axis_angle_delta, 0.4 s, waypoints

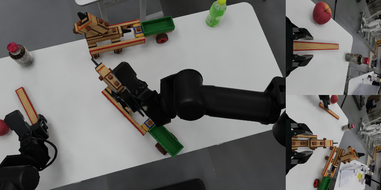R 511 47 224, 60 35 -72, 50 -86 0, 49. L 517 399 48, 68 20 -71, 29 -96 1, 49. Camera 239 46 1045, 27 -7 -96, -25 -97 0

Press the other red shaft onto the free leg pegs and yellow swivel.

right position: 0.0 0.0 0.0; rotation: 0.75 -0.54 -0.37 0.1; gripper: 5.0
left position: 0.3 0.4 0.0; rotation: 0.72 0.01 0.69 0.7; gripper: 4.9
